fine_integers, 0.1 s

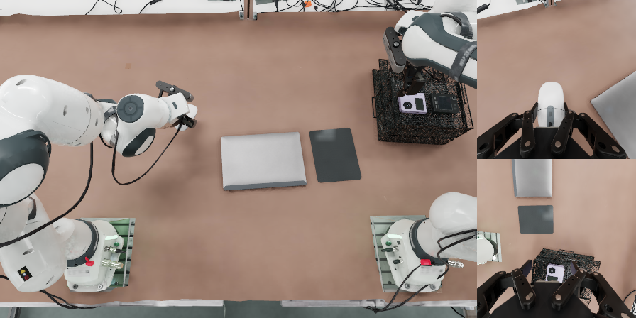R 447 -439 273, -4 -2 -100, 100 5 -4, 88. L 431 237 89, 38 -20 -90, -44 -90 1, 58. Camera -48 35 1022, 32 1 -95, -1 -100 -1
44741,-43908,27319,-21503,-22675,673,8800,43063,23651,8891,28816,-6683,6500,5758

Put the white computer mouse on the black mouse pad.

46783,-46984,29689,-21254,-22938,233,8799,43225,19675,8895,28625,-7523,6614,1697
